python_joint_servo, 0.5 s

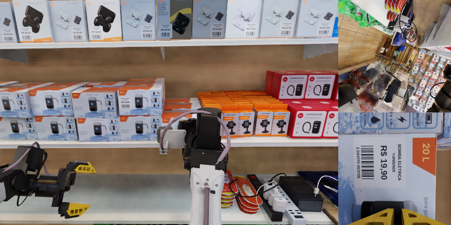R joints -10 54 68 -14 -29 -91, 320 -205 351, 94 33 -1, 0 1 100, 5. L joints -2 57 52 -36 65 -73, 228 72 194, 29 -92 -27, 40 -14 90, 93. Camera -321 -173 577, 96 1 -26, 1 -100 0
right.servo_j([-0.174, 0.948, 1.181, -0.246, -0.507, -1.594])
right.gripper.move(0.005)
left.servo_j([-0.038, 0.992, 0.914, -0.625, 1.140, -1.269])
left.gripper.move(0.093)

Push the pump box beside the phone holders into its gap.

right.servo_j([-0.217, 0.776, 1.106, -0.346, -0.446, -1.339])
right.gripper.move(0.047)
left.gripper.move(0.094)
